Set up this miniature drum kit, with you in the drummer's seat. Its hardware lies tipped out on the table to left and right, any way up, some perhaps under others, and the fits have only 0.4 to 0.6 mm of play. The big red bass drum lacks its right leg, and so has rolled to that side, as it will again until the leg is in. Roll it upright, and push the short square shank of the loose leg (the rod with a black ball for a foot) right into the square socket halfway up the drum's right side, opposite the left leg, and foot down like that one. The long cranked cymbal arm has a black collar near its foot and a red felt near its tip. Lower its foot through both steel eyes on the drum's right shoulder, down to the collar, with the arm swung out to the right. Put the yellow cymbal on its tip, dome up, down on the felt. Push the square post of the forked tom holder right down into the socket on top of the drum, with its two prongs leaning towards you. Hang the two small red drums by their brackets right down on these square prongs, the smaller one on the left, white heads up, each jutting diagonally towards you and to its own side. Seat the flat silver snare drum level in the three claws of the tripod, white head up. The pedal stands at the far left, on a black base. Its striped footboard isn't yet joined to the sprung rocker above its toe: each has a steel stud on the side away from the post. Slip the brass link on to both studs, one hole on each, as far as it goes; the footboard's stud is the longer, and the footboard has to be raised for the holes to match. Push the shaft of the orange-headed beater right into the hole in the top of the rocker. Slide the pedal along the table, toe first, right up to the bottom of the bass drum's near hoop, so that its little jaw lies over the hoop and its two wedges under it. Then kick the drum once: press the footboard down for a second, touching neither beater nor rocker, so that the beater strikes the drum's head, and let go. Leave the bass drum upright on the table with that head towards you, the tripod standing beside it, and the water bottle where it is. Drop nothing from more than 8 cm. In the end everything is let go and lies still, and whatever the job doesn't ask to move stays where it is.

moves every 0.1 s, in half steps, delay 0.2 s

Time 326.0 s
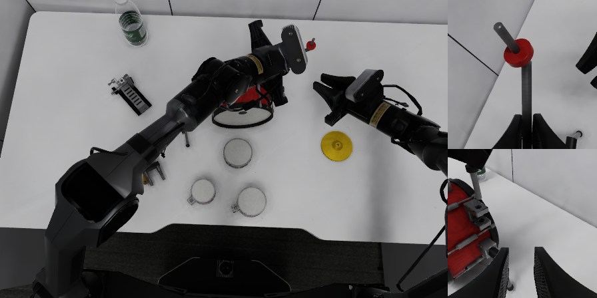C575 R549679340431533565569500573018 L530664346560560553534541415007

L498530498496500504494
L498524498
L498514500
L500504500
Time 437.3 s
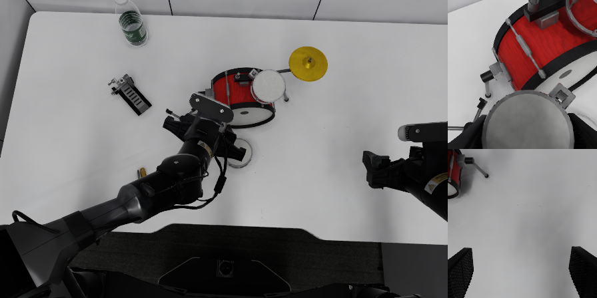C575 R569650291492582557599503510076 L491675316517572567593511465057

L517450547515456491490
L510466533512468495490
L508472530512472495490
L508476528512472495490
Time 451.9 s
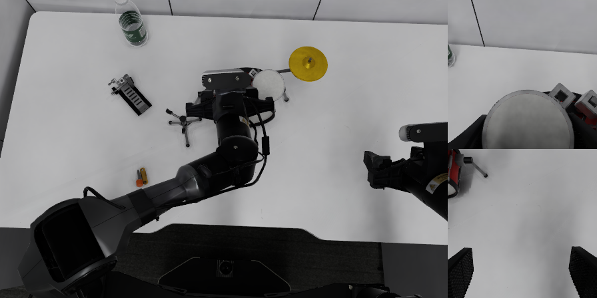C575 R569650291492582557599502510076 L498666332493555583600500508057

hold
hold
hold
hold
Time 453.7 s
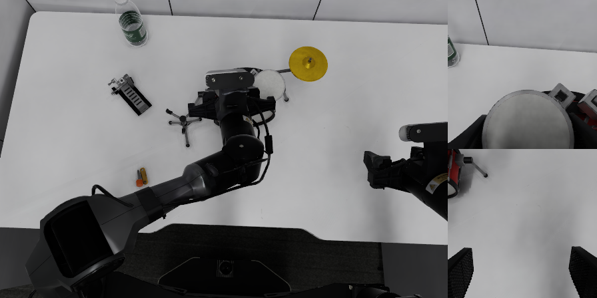C575 R569650291492582557599502510076 L498667332490555583599502511057

L496494498
L500494500
L500494500
L500494500
L500494500
L500494500
L500494500
L500494500
L500494500
L500496500
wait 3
L500504502500502498490
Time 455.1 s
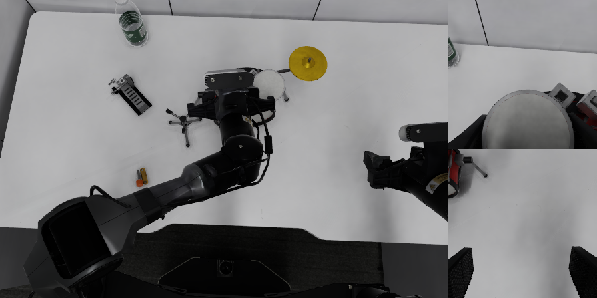C575 R569650291492582557599502510076 L498667332490555583599502510057

L500510504
L500514506
L500516506
L500518506
L500522506
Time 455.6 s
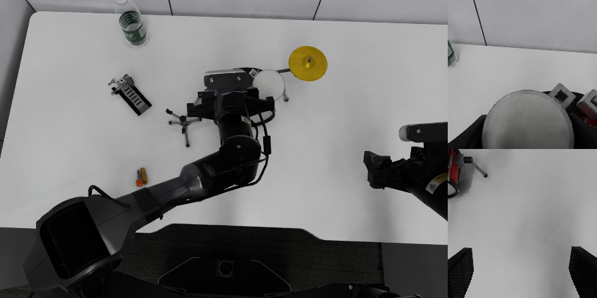C575 R569650291492582557599502510076 L498667332492555583600501509057

L501524508
L501526508
L501524508
L500522506
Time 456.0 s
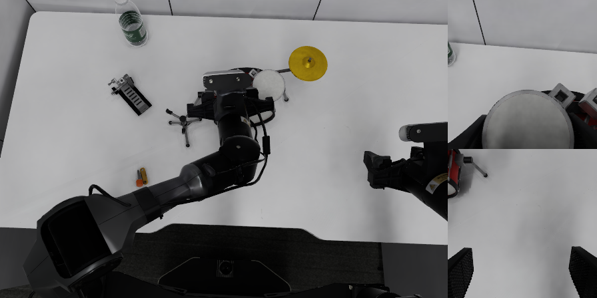C575 R569650291492582557599502510076 L498669333492555583600500509057

L500520506
L500522506
L500522506
L502524506
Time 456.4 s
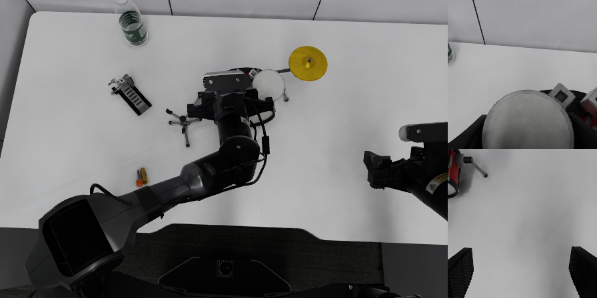C575 R569650291492582557599502510076 L498670333492555583600500509057

L502526506
L502528506
L502528506
L503530508
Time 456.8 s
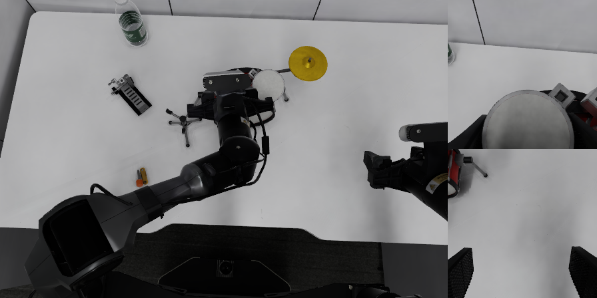C575 R569650291492582557599502510076 L498670333492554584600500509057

L500500500500500500490
hold
L500504500
L498504502
L498504502498500502490
L498502502494500504490
L500502500494500504490
hold
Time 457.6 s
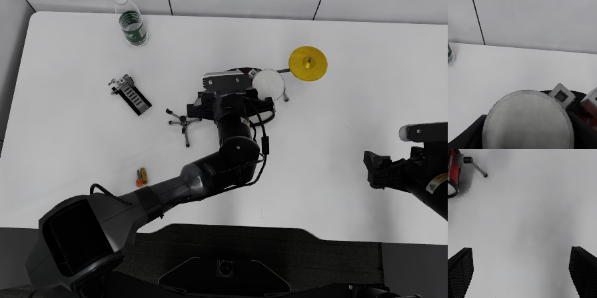C575 R569650291492582557599502510076 L498670333492554584600500509057

hold
hold
hold
L500506502
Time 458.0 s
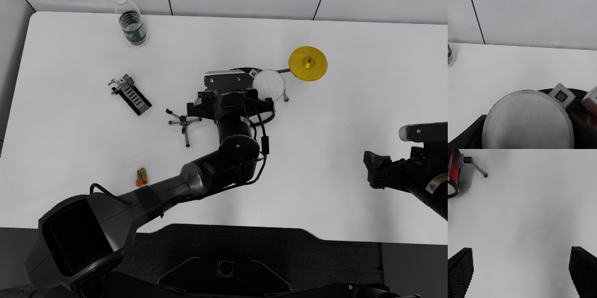C575 R569650291492582557599502510076 L498670333492556583600502508057

L500510504
L500512504
L500512504
L500512502
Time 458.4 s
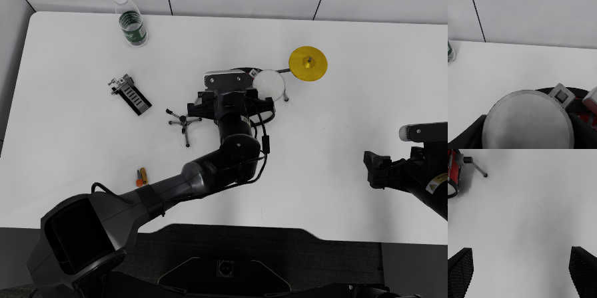C575 R569650291492582557599502510076 L498671333491556582600502509057

L500510502
L502512502
L502512502
L502512504
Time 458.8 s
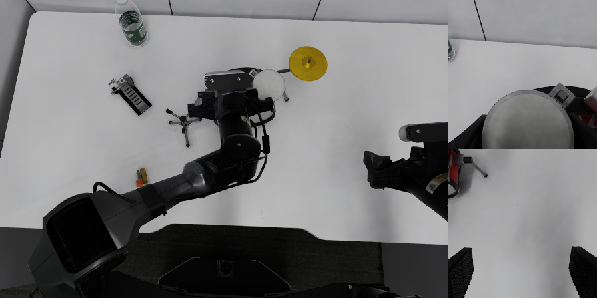C575 R569650291492582557599502510076 L498671333491556582600502510057

L502512502
L502514504
L502516504
L502518504
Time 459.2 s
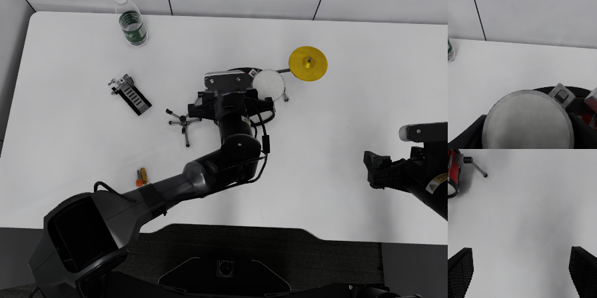C575 R569650291492582557599502510076 L498672334491556582599501510057

L500520504
L500520504
L500520504
L500520504
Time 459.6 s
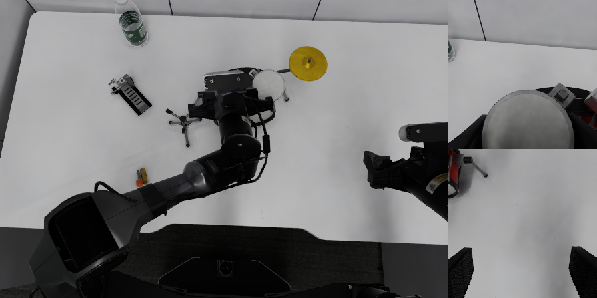C575 R569650291492582557599502510076 L498672334491556582599501510057

L500518504
L500518502
L500518502
L500518502
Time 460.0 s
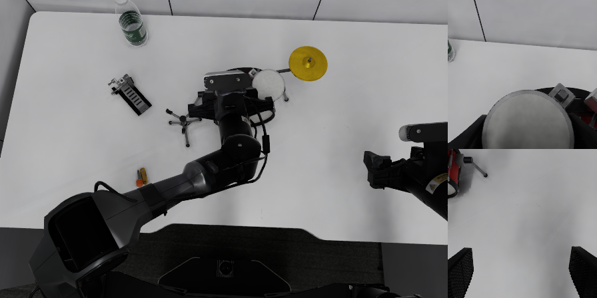C575 R569650291492582557599502510076 L498672334491556583599501510057

L500518502
L500512502
L498506502500500500490
L498506502500500500514
L500508502500500500513
L498508502500500502510
L502504500
L506502498
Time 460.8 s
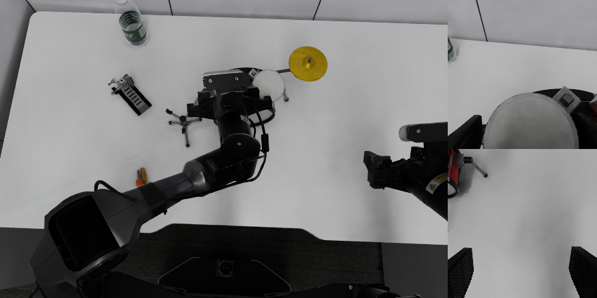C575 R569650291492582557599502510076 L497672335490556583599501511069

L504502498
L506486476
L511470453
L510464437498502498500
L506464433496502496500
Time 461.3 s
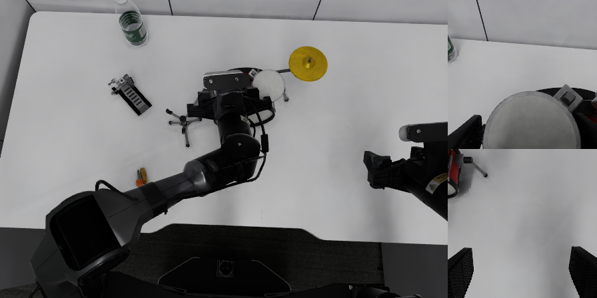C575 R569650291492582557599502510076 L498672334490555583599502511069

L502486438488504497500
L504504440482506497500
L508536441476508498520
L512558443472512498520
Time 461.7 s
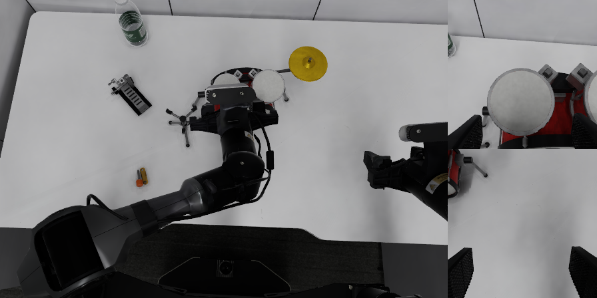C575 R569650291492582557599502510076 L500668324493557582600500508069

L513548459478510497509
L516552461478510497500
L518560461476512500500
L518566461476512500500
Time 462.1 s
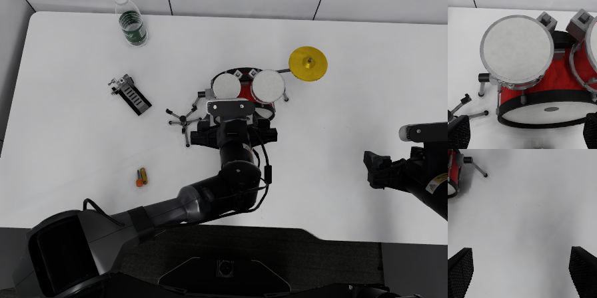C575 R569650291492582557599502510076 L501675317497567574600500504088

L517576457474512502500
L515580455474512502500
L513576455476510502500
L510554467482508499500
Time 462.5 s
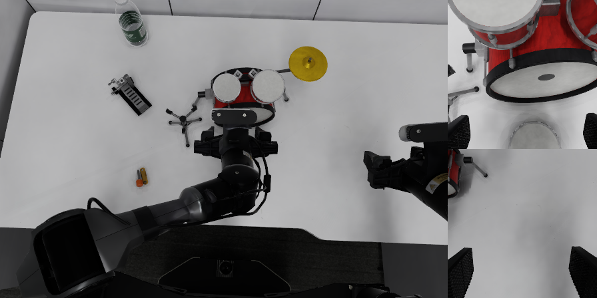C575 R569650291492582557599502510076 L503685312500575566600501499088

L510544471484506499500
L508538471486506499500
L506538472486504499500
L504534474488504499500
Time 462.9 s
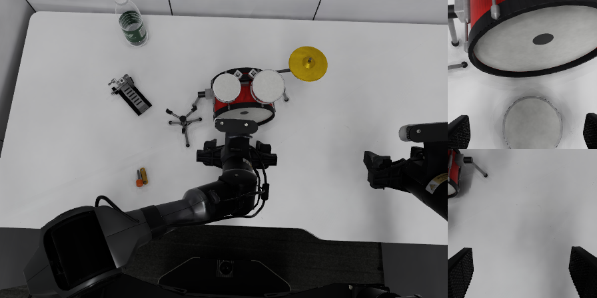C575 R569650291492582557599502510076 L504694307502581559600501495088

L507530478490504499500
L507526480490504499500
L507524482490504499500
L505522482490502499500
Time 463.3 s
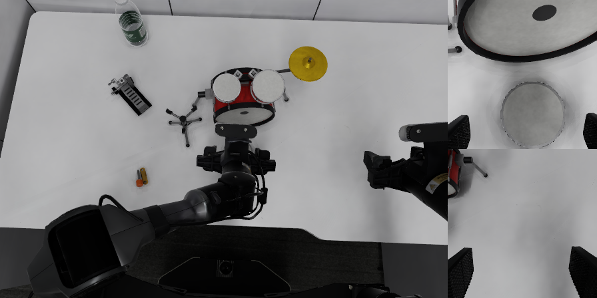C575 R569650291492582557599502510076 L504698305502584555600502494088

L503522482492502499500
L503520484492502499500
L501514488494502498500
L503510490
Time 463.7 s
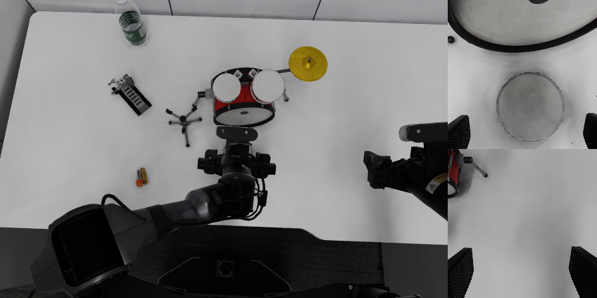C575 R569650291492582557599502510076 L504701303503585552600501492088

L501508492
L501506492
L501506492
L501506492
L502506494
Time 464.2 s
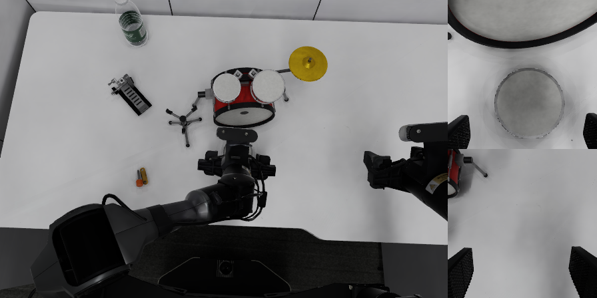C575 R569650291492582557599502510076 L504701303503586551600501492088

L500504496
hold
hold
hold
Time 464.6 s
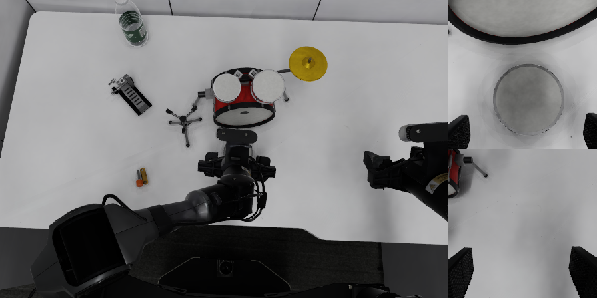C575 R569650291492582557599502510076 L504702302504587550600500492088

hold
L503512508
L505526518
L506536524
L508532528
L510516525
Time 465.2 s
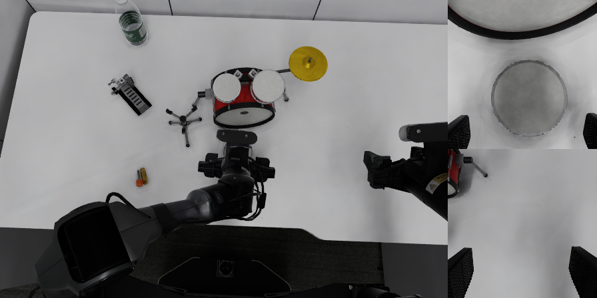C575 R569650291492582557599502510076 L504706302503587548600501491088

L512508525506500498500
L512506523506500496500
L512506523506500496500
L509504521
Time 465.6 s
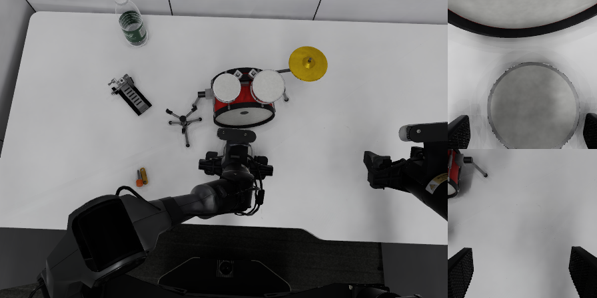C575 R569650291492582557599502510076 L504711304502588548600502491088

L509504521
L509504521
L509504521
L509500517
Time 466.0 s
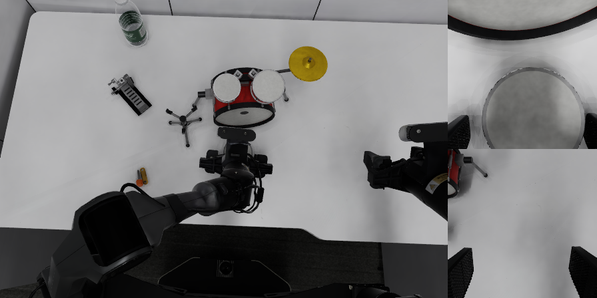C575 R569650291492582557599502510076 L504714306503587549600502491088

L509494513
L509492511
L509490511
L509490511
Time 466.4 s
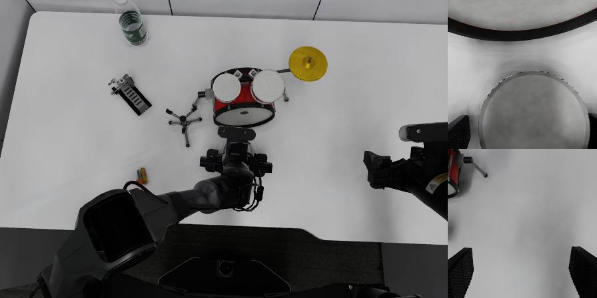C575 R569650291492582557599502510076 L504715307503587549600502491088

L509490511
L507492510
L502496506
L500498504
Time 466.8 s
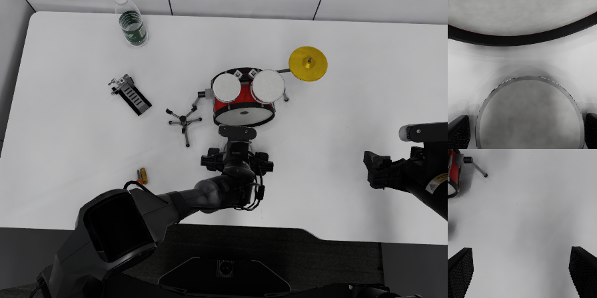C575 R569650291492582557599502510076 L505714308504587550600501491088

hold
hold
L500500500500500500460
L500500500500500500460
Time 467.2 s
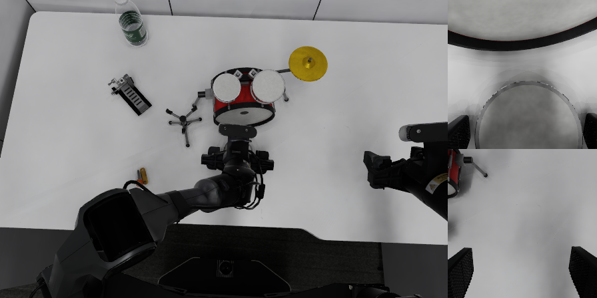C575 R569650291492582557599502510076 L505714308504586550600500491088

L500500500500500500460
L500500500500500500460
L500500500500500500460
L500500500500500500460
